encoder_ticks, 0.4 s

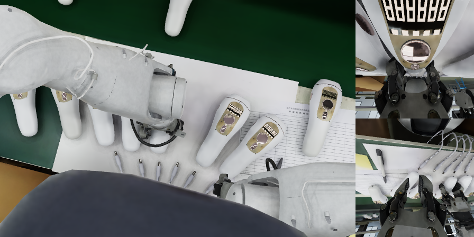R joints 21 -65 -58 -133 -97 -40 25, 206 -129 78, 9 8 -99, -13 99 7, 24. L joints -10 -87 51 -88 -91 36 -10, 302 58 23, -12 -2 -99, 11 -99 1, 54. Camera 190 -10 974, 16 4 -99, 24 -97 0
2290,1303,1384,538,945,1595,2335,24,1931,1061,2632,1051,1010,2457,1929,54

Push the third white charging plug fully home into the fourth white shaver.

2244,1175,1463,604,1083,1584,2384,24,1918,1068,2630,1041,1010,2460,1918,40
